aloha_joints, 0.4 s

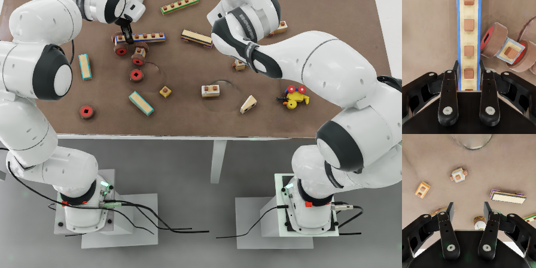R joints -7 -15 39 -127 1 126 -138, 458 -127 192, 22 -5 -97, 18 98 -1, 55. L joints -14 9 -5 -120 1 129 58, 549 261 50, -1 0 -100, -96 -27 1, 32. Camera -275 -21 1153, 36 0 -93, 1 -100 0
[-0.236, 0.149, -0.090, -2.096, 0.016, 2.254, 1.018, 0.36, -0.123, -0.258, 0.672, -2.213, 0.012, 2.199, -2.402, 0.63]

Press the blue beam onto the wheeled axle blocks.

[-0.234, 0.109, -0.092, -2.087, 0.011, 2.204, 1.020, 0.00, -0.123, -0.258, 0.672, -2.213, 0.012, 2.199, -2.402, 0.64]
